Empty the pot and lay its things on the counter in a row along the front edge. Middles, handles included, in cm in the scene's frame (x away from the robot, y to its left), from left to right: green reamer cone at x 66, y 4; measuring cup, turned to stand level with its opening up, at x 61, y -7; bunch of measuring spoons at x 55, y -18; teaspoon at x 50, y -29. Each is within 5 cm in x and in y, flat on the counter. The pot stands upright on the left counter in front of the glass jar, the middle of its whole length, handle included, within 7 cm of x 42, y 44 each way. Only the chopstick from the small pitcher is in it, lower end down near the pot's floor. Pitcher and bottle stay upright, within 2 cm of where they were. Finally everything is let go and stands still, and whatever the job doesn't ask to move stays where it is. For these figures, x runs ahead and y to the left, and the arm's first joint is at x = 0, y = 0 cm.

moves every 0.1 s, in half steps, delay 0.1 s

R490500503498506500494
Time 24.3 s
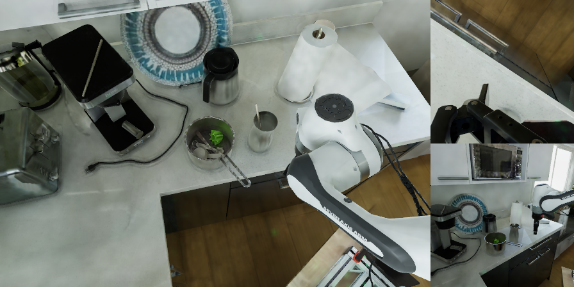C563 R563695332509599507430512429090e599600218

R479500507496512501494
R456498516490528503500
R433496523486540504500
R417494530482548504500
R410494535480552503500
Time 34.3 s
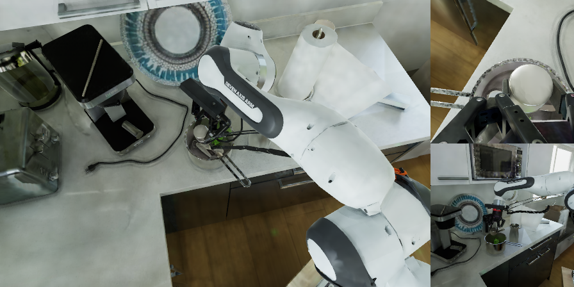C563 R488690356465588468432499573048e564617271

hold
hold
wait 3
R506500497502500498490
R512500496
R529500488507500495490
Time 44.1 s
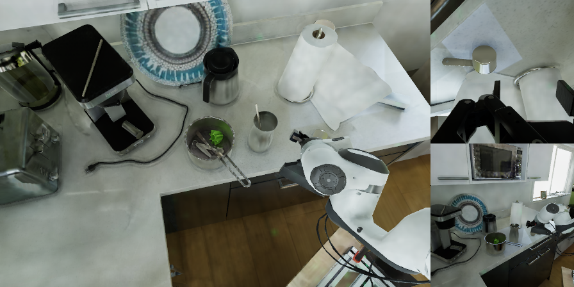C563 R574701358517573567411482541062e590599222

R423478454483462490500
R425478456482462488491
R425480456480462487491
R424480460480462487493
R420482463480462487500
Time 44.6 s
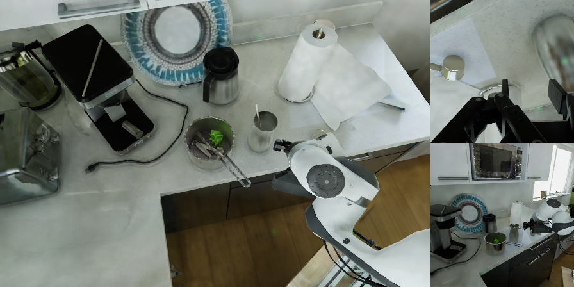C563 R557697350504578562402489519050e596600215

R419486471478460487491
R417486481478460487491
R413488496478460487494
R410490506480460487500
R407498517480460485491
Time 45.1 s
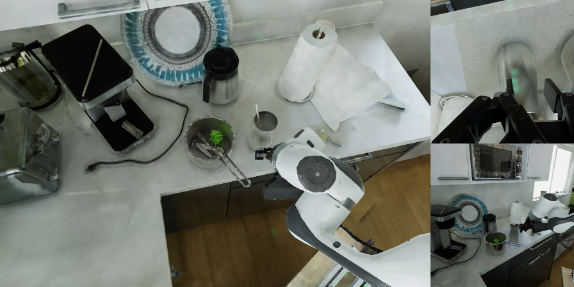C563 R541694344493585553400495495040e602600217

R405504527478460485491
R404510539478462485493
R402514548480462485500
R403518558480464487500
R404522562482466486500
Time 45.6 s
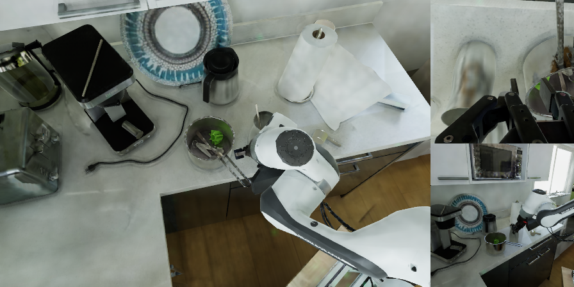C563 R524694345486590541404499471031e598599228

R406524567482466486492
R407526569482466486492
R405526572482468486495
R411526569484470488500
R425524557488476489500
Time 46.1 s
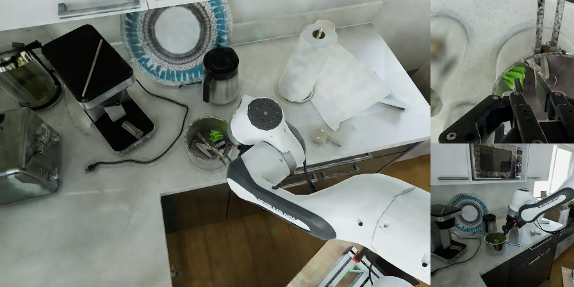C563 R509697353484594529412500452023e584600240

R434522549488478489500
R443520542489480491500
R446516536489482493500
R452514531489484495500
R457516526491488495500
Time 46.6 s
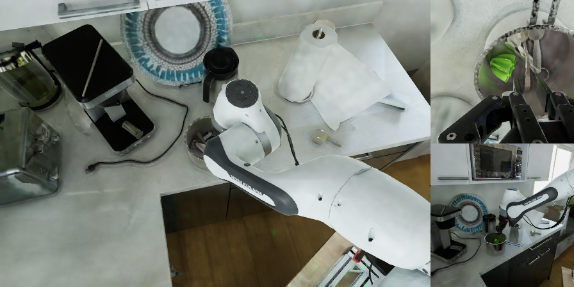C563 R500699360485596523418501442024e573604248

R465516521492490497500
R466516517492490497500
R468514515492490497500
R466514515492490497500
R466514515492490497500
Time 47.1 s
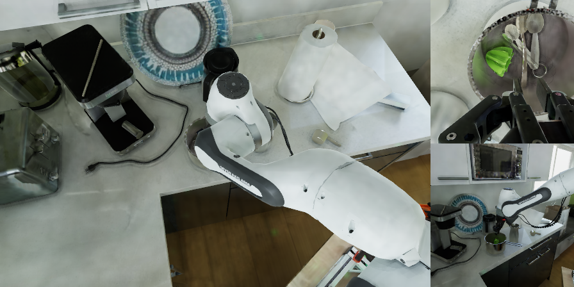C563 R496700363486597521421502438024e568606252

R470516514492492499500
R473516512492494499500
R479516509494496499500
R483514506494496499500
R484512504494496501500
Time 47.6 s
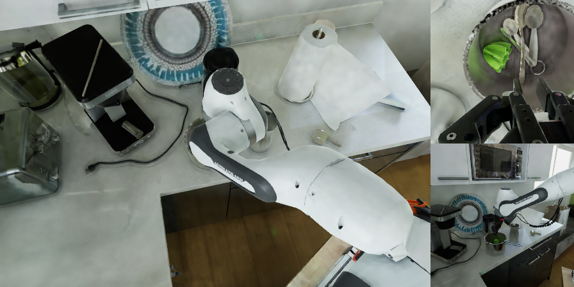C563 R494700364486597519423502437024e566607253

R484512504494496501500
R486510504
R491508505
R494506503
hold
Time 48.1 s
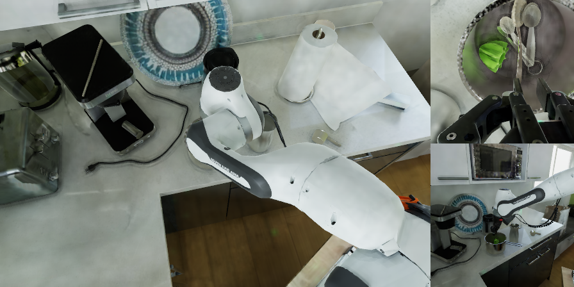C563 R492702365486598517424500435024e564608255

hold
R502496498
R502496498
R504498497
R503498495
R503498495
R503498495
R503498495
R503498495
R501498496
R503498495
R503500495
R501500496
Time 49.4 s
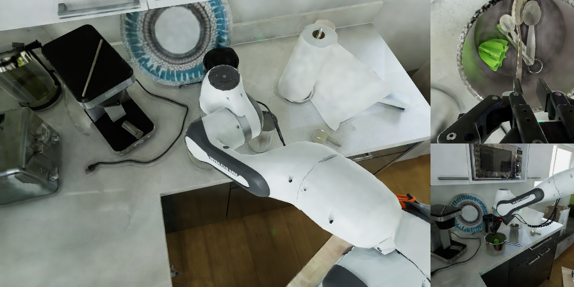C563 R492701365486598517424500435024e564609255

R501502496
hold
hold
hold
hold
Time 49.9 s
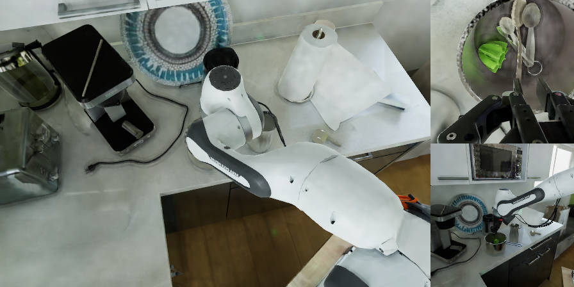C563 R492702364486598516424500435024e564608255

hold
R498502502
R496506503
R495520507
R491534509500498500500
R486554516
R481572525500496502500
R478584531
R479592535
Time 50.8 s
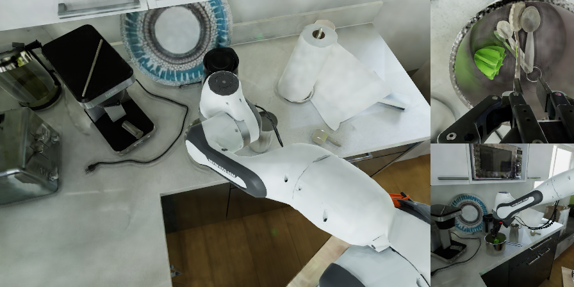C563 R491708364486598515425499434024e562610257

R481586535
R482578533
R484564530
R484552528
R485540526
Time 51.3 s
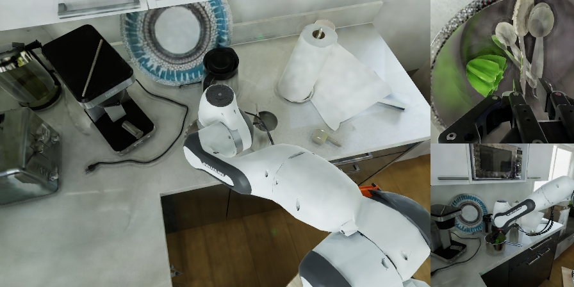C563 R490722366486598515425499434024e557614261

R485532526
R487526526
R487524526
R487520526
R487518526
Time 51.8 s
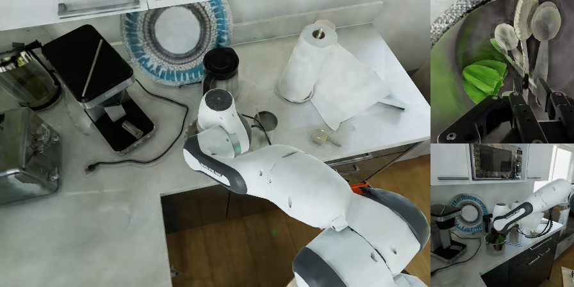C563 R489726366486598515425499434024e555616263

R487516524502500502476
R487512524502500502476
R493508519502500502479
R498502512502500502488
R495502511502498502491
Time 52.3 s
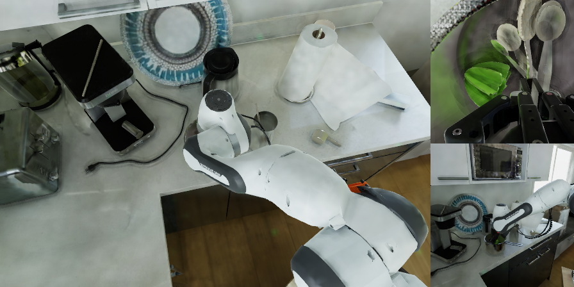C563 R489727367486598515425499434009e555616263

R497504510502498502491
R497494510507500505491
R497484510509500509491
R501460508518500516491
R502440502525500523491
R506412497523500523491
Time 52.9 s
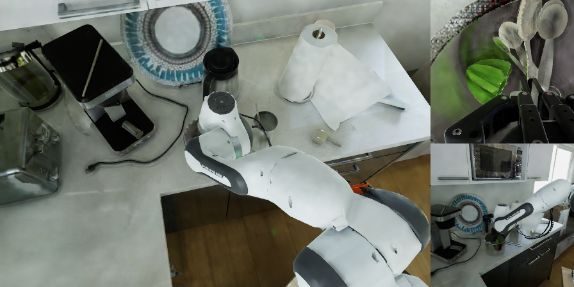C563 R489725368482596520425500434009e557615262

R509394491519500520491
R508372487512498513491
R507360489507498507491
R509364491
R509372493
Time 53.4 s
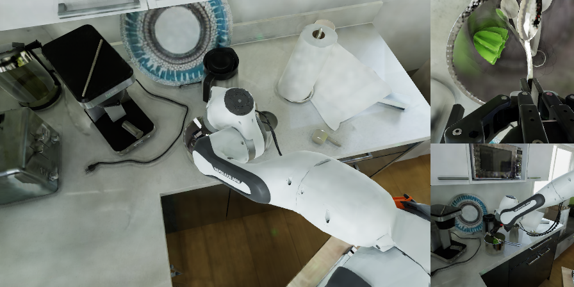C563 R489704368472592529425498433009e566608254

R508402499
R507430505
R507464509499506496491
R506488513499506496491
R504498516499506496491
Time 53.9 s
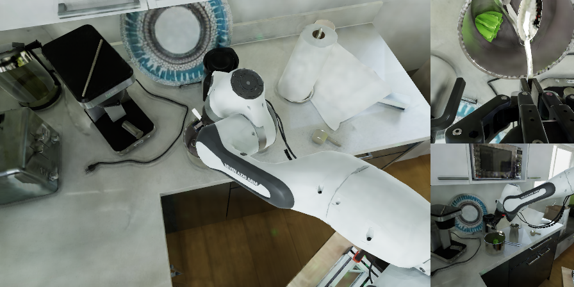C563 R489688365470591529427498432009e572604249

R504500516499506496491
R504500516501506496491
R504500516501506496491
R502500514501506496491
R498500512
